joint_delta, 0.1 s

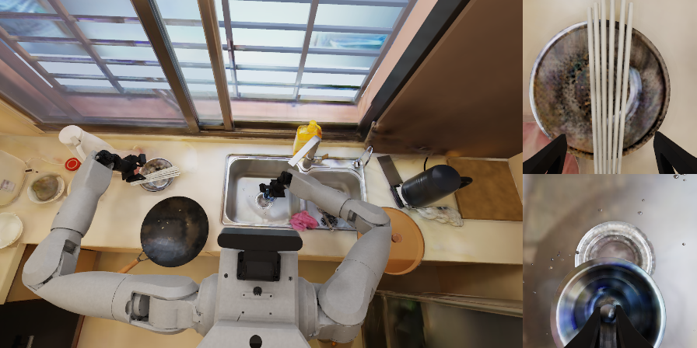R joints -52 -37 91 81 -13 -23 51, 499 -57 -91, -14 36 -92, 98 19 -8, 12. L joints 19 80 -33 -82 19 9 70, 513 570 140, 13 -37 -92, -94 -34 0, 68. Camera 76 2 1281, 37 0 -93, 4 -100 1

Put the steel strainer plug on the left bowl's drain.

R499503499497497500504488 L504500501501497501504501
